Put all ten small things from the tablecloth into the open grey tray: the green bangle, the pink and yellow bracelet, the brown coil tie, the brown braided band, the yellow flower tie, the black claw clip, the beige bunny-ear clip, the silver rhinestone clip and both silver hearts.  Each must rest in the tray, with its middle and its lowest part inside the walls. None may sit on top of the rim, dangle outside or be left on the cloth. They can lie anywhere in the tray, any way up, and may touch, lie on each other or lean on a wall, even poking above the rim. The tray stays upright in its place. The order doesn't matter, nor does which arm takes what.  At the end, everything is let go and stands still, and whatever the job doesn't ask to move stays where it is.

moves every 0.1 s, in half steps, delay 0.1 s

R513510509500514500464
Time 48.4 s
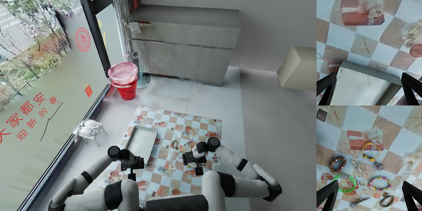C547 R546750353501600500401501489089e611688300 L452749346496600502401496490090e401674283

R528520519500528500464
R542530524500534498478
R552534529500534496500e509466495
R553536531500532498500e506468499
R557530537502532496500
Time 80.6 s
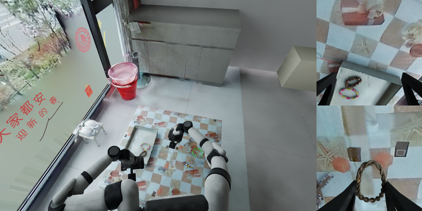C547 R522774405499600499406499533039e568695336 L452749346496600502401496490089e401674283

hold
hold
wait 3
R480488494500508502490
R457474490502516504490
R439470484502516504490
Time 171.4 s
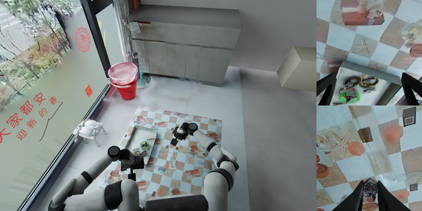C547 R526768406502600507418497558019e578699330 L452749346496600502401496490089e401674283

R424488493501506506490
R423492487502504504490
R419498480500502504490e469498513
R423498483500504504490e468494515
R425494487500504504490
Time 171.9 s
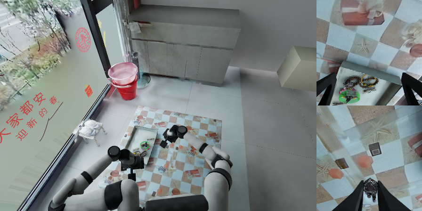C547 R510768401500600506421497561019e572700333 L452749346496600502401496490089e401674283

R422490493501504506490
R423492489501504506490
R425498485500504504490
R427500483500504502490e457492514
R425502481500504502490e455488514
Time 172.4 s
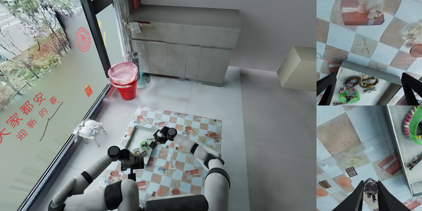C547 R493767398498600506424495565019e562702335 L452749346496600502401496490089e401674283

R423494487501504506490
R418486494503506508490
R421492489501504506490
R421496485500504504490e445492507
R421498483500504504490e443488507
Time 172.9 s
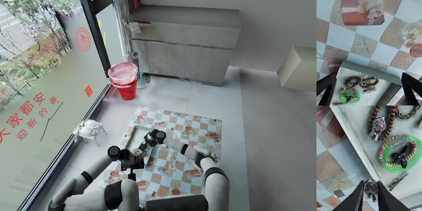C547 R474767393496600504428494569019e549701337 L452749346496600502401496490089e401674283

R421492487501504506490
R417492486503504508490
R423498487501504506490
R449504489
R465516493
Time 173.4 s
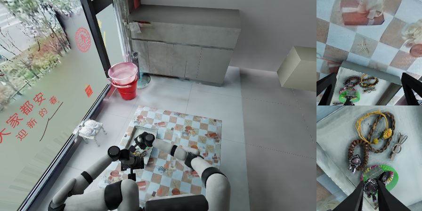C547 R459767390492600504430492571019e538700337 L452749346496600502401496490089e401674283

R470524499
R472528495502502502490
R474512494
R482508498e486492499
R488512503e488492501
